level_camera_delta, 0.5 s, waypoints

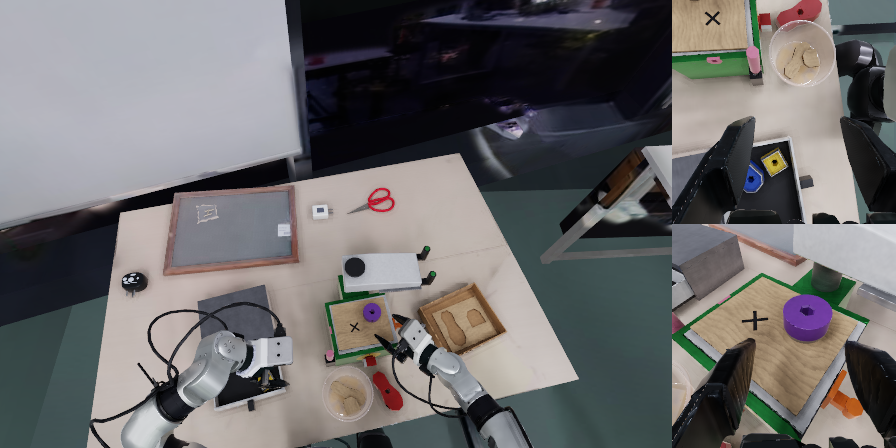R 130 940 255, -68 40 62, 67 0 74, 62. L -97 845 146, 59 81 -3, 9 -11 -99, 57. Camera 1067, 1 87 50, 100 -1 0

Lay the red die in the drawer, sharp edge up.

R524516412502500503500 L500500500500500500499
